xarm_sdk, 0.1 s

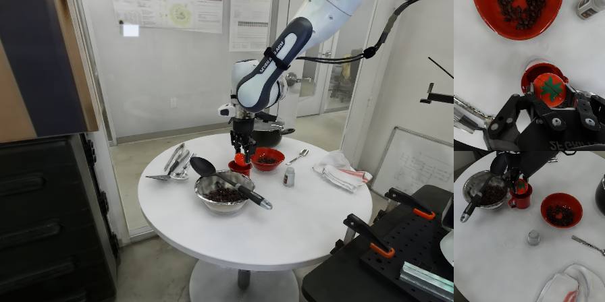R 637 57 110, -1 -1 -100, -100 4 1, 54. Camera 27 546 520, 74 -51 -44, -56 -83 1
arm.set_servo_cartesian([636.7, 57.5, 110.3, 179.5, -0.6, -92.4])
arm.set_gripper_position(525)

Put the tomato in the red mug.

arm.set_servo_cartesian([643.1, 62.7, 113.1, 179.5, -0.1, -90.4])
arm.set_gripper_position(140)
